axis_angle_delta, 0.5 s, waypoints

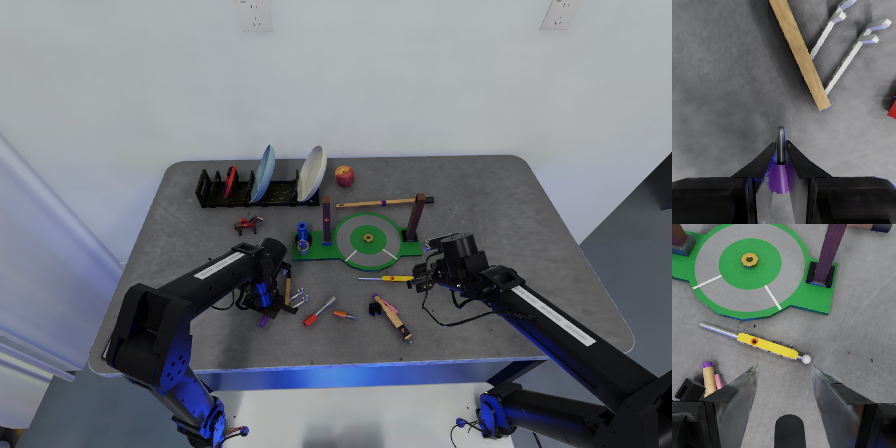R 307 -197 137, 60 16 -78, 25 -97 0, 42. L 257 202 35, -1 2 -100, -45 -89 -1, 7. Camera -106 49 832, 63 -3 -78, -4 -100 1

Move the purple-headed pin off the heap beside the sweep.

right position: 0.0 0.0 0.0; gripper: 4.2
left position: 0.3 0.7 -1.2; rotation: 0.09 -0.32 0.94 1.8; gripper: 0.0
